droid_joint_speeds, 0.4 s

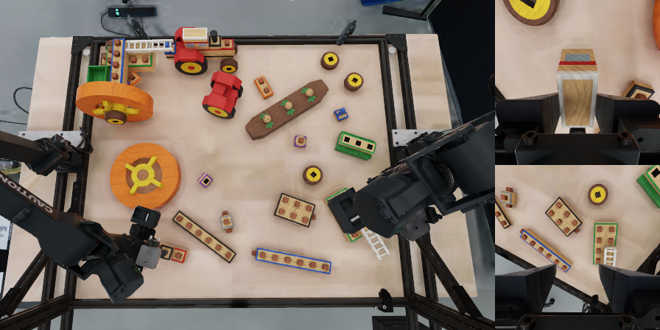R joints 30 81 89 -87 -1 -87, -128 -233 253, -10 15 -98, 44 -88 -18, 51. L joints -47 96 57 -36 -7 -29, -232 215 58, -10 -26 -96, 96 -28 -2, 31. Camera -172 -22 805, 20 0 -98, -1 -100 0

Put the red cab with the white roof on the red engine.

[0.00, 0.00, 0.00, 0.00, 0.00, 0.00, 0.35, 0.00, 0.02, -0.02, 0.02, 0.01, 0.00, 0.35]
